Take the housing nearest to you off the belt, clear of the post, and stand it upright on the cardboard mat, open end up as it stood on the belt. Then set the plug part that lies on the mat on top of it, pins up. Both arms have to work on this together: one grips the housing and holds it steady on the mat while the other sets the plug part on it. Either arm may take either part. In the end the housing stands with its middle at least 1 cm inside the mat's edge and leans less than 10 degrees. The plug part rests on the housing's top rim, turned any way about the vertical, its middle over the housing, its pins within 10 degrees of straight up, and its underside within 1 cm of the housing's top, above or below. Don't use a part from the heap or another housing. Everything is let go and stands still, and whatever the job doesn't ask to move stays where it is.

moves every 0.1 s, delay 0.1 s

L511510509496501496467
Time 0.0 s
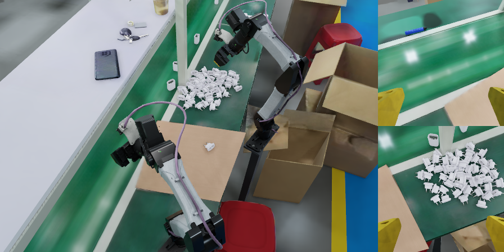C550 R540701518460587529560501580094 L447703400435556551563502578094

L522520517493501491467
L538534528487501485483
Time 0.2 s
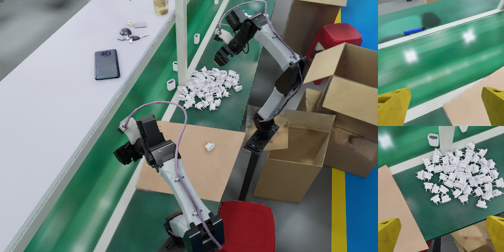C550 R540701518460587529560501580094 L450704401437558552565501576071

L545541531484498482500
L550545532481496480500
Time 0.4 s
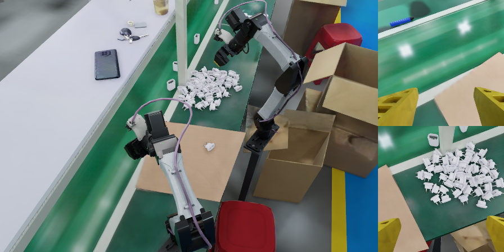C550 R540701518460587529560501580094 L457710408445566551569501572062

L550547529480494479500
L550543527481493480500
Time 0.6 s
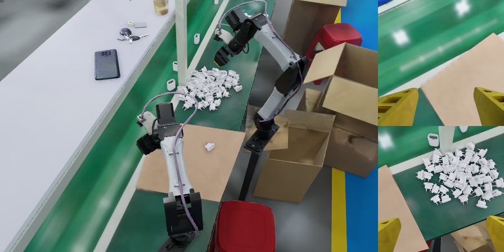C550 R540701518460587529560501580094 L466719416454578543571503570062

L552542529482494479500
L556545531481496478500
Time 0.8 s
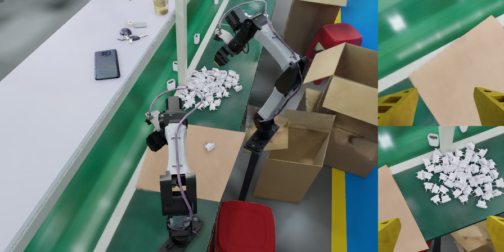C550 R540701518460587529560501580094 L475726422462586534571503571062

L558546531480497477500
L560545532479498476500
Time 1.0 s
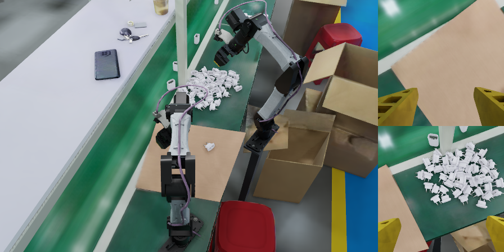C550 R540701518460587529560501580094 L483734429471592525571503570062

L561545531478498476500
L562545530478499476500
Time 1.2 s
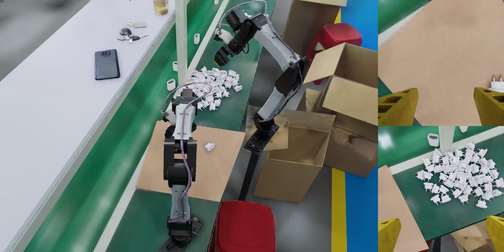C550 R540701518460587529560501580094 L493741437482597517572501570062

L562545527476500476500
L558542522477500478500
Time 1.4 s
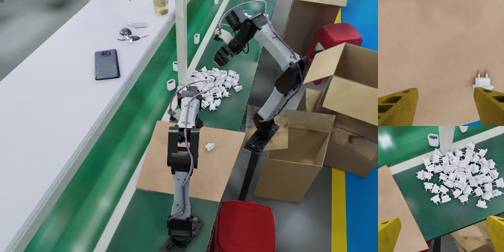C550 R540701518460587529560501580094 L502749445494599508572499569062

L554538518477500479500
L542528506479500483500
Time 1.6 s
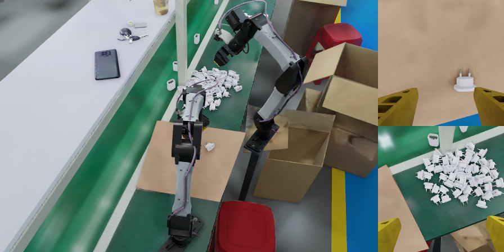C550 R540701518460587529560501580094 L511757452505600500573496568062

L532519498482500487500
L518509487485499492500
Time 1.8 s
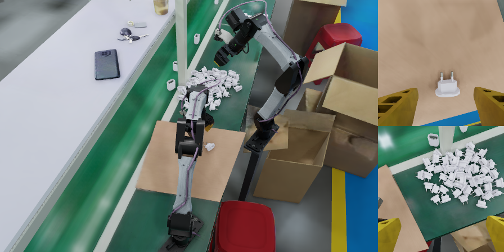C550 R540701518460587529560501580094 L518762457513599494573494568062

L509502483488499496500
L504500482489499499500
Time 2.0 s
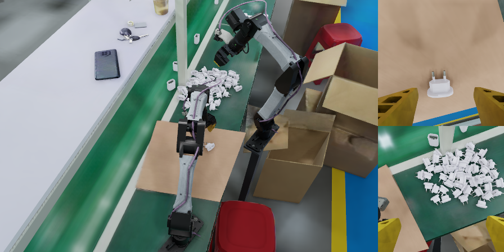C550 R540701518460587529560501580094 L520763458517598491573494568062

L502501484491499500500
L501503485491499500500
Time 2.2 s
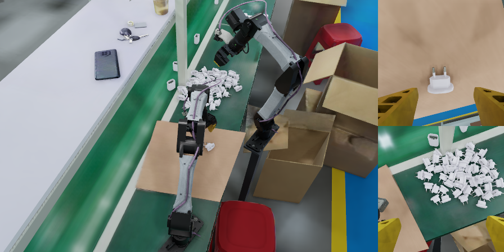C550 R540701518460587529560501580094 L521762457518598489573494568062

L501505485491499500500
L500505487492500501500
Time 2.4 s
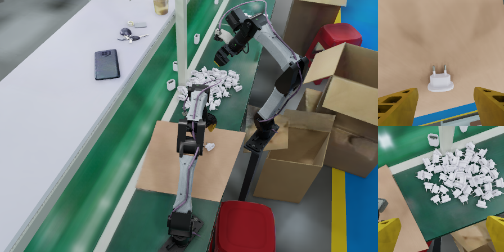C550 R540701518460587529560501580094 L521762456518598488573495569062

L500503491495500501500
L500500495
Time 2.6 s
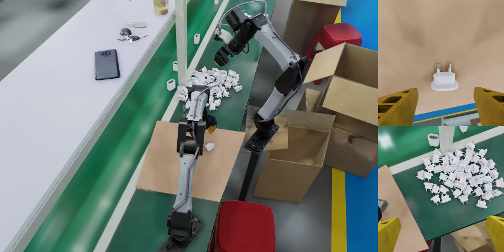C550 R540701518460587529560501580094 L521764454518597483573498569062

L500498498
L499498500
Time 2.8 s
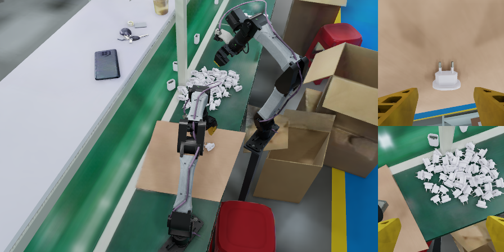C550 R540701518460587529560501580094 L521764454518597482573499569062

L499498500
L499498501
L499498501
L499498501
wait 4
L504509498497500496500
L509520494493499492500
L511526493493499492500
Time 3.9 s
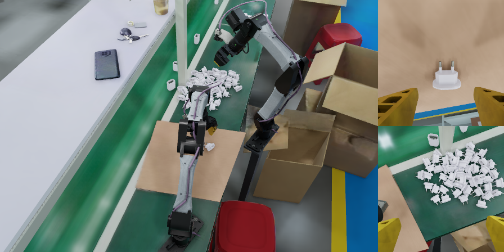C550 R540701518460587529560501580094 L522764453519596482572499569062

L510532493493500494500
L507533495495500496500
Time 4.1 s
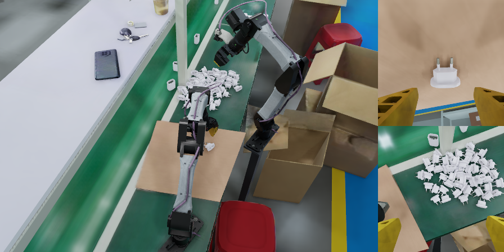C550 R540701518460587529560501580094 L523766452522595479572499569062

L506531499497500497500
L505523500
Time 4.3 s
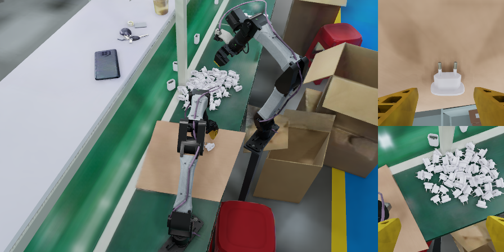C550 R540701518460587529560501580094 L524769451523594476572500570062

L504517502
L503514501499501498495
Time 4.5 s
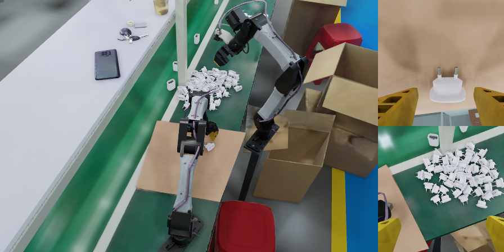C550 R540701518460587529560501580094 L524771451524594476572499570062

L502513500499500499495
L502513499498500499490
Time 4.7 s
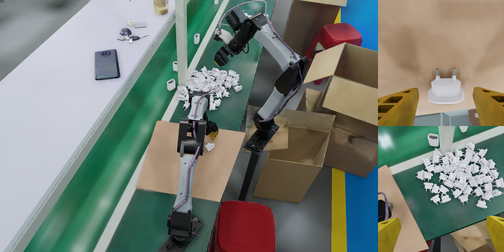C550 R540701518460587529560501580094 L524771451524594477572499570059

L502513499498500499490
L502511499498501499490
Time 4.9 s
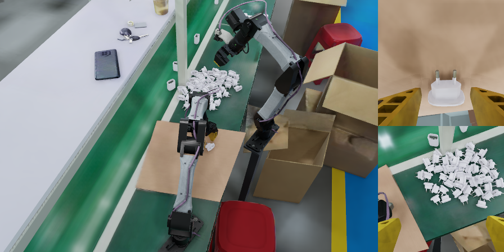C550 R540701518460587529560501580094 L524772451524594477572499570052

L501508499499501499490
L501504499499500499490
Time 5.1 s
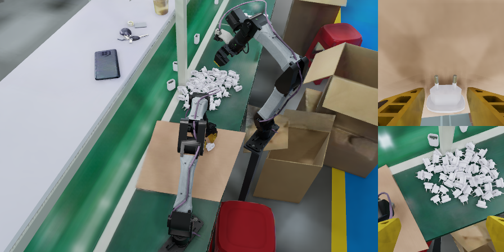C550 R540701518460587529560501580094 L524774451525594476571499570045

L500500500500500499490
L500499501500500500490
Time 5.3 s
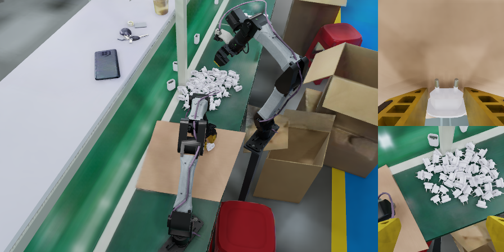C550 R540701518460587529560501580094 L525775451525594475571500570037

L500499501500501500490
L500499501500501500490
